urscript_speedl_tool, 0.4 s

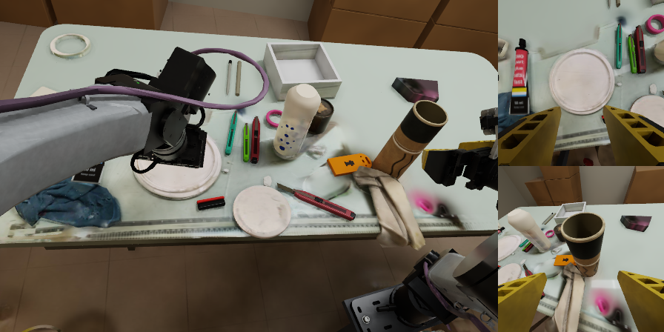R 429 442 401, -36 49 80, 93 10 35, 94. L -64 493 390, -1 86 51, 100 2 -3, 56. Camera 604, 11 80 59, 99 -14 0

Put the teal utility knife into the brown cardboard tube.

speedl(in_tool([-0.092, 0.028, 0.024, 0.05, 0.41, -0.04]), a=5) # right
rq_move(0) # right
speedl(in_tool([0.018, 0.161, 0.147, -0.10, 0.06, 0.14]), a=5) # left
rq_move(136) # left
